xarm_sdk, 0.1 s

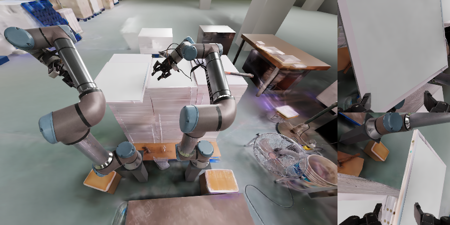R 399 69 108, -13 73 -67, -22 64 74, 56. L 254 494 123, -16 -55 -82, -19 -80 58, 88. Camera -340 -4 567, 66 -2 -75, -2 -100 1
right.set_servo_cartesian([399.4, 69.3, 107.7, 132.2, 4.7, -165.8])
right.set_gripper_position(545)
left.set_servo_cartesian([253.6, 493.6, 122.7, 144.8, 1.2, -14.0])
left.set_gripper_position(850)

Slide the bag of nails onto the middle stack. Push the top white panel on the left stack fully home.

right.set_servo_cartesian([413.3, 49.0, 110.7, 134.2, 6.3, -167.0])
right.set_gripper_position(547)
left.set_servo_cartesian([239.7, 473.1, 124.3, 149.8, 1.7, -12.0])
left.set_gripper_position(849)
